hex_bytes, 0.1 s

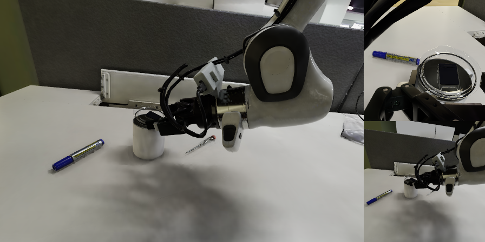R -43 201 407, -87 35 34, 34 -8 94, 84. Camera 311, 5 45 89, 99 -11 0

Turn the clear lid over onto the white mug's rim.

7CB7FC7798197BD821381
